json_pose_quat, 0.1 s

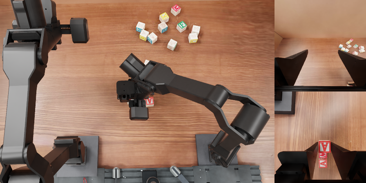R 196 56 68, -1 38 -92, 100 2 0, 30. L 350 251 314, 76 -1 -65, -2 -100 0, 86. Camera -49 32 894, 31 0 -95, -2 -100 -1
{"right": {"position": [0.196, 0.056, 0.068], "rotation": [0.140, -0.686, -0.702, -0.134], "gripper": 0.030}, "left": {"position": [0.350, 0.251, 0.314], "rotation": [0.005, 0.908, -0.006, 0.419], "gripper": 0.086}}

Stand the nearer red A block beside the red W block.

{"right": {"position": [0.196, 0.056, 0.061], "rotation": [0.141, -0.686, -0.701, -0.135], "gripper": 0.026}}
